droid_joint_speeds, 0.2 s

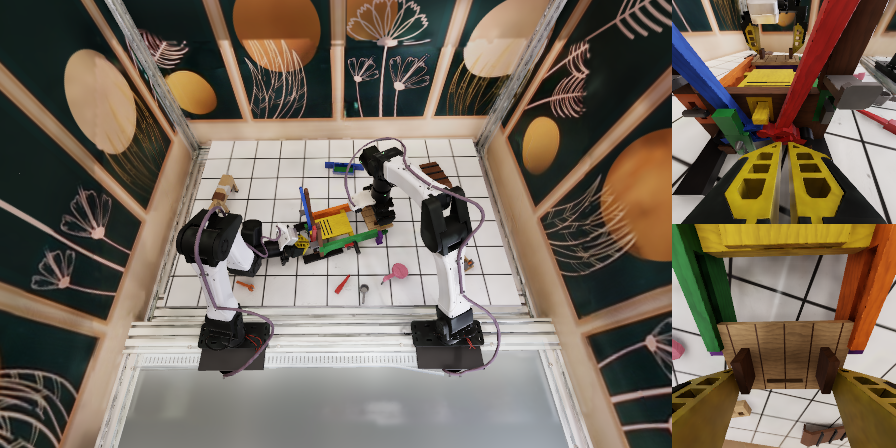R joints 27 124 106 -72 -1 -82, 377 -126 79, -1 1 -100, 96 30 -1, 82. L joints -10 112 21 60 58 27, 281 109 38, 29 -92 -27, -95 -30 1, 3. Camera -182 3 951, 51 1 -86, -1 -100 -1

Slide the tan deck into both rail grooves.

[0.06, 0.02, 0.03, 0.00, 0.00, 0.04, 0.56, 0.00, 0.00, 0.00, 0.00, 0.00, 0.00, 0.97]
